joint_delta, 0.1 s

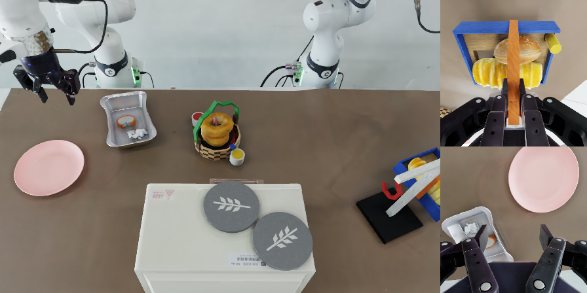R joints 11 -22 -11 -129 -6 107 9, 443 -417 250, 0 -1 -100, -10 -100 1, 66. L joints 13 14 12 -94 -24 105 -76, 592 625 202, 11 -32 -94, 93 36 -1, 15. Camera 1059 -40 887, -59 4 -80, 2 100 3

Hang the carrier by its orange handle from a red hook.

R500500500499500504499501 L500500500500500500500485
